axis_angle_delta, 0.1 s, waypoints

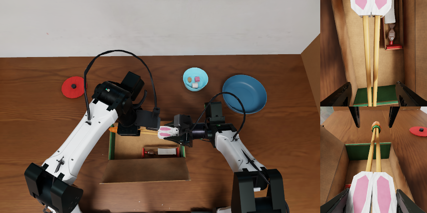R 307 -72 148, 8 95 -31, 100 -9 -1, 45. L 313 39 187, -4 -20 -98, -100 10 2, 45. Camera 78 -32 896, 41 -2 -91, -2 -100 1

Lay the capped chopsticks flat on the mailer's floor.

right position: 0.0 0.0 0.1; rotation: -0.31 -0.68 -0.67 0.1; gripper: 3.5
left position: -0.2 -2.2 0.3; rotation: -0.99 0.15 0.08 3.2; gripper: 4.6
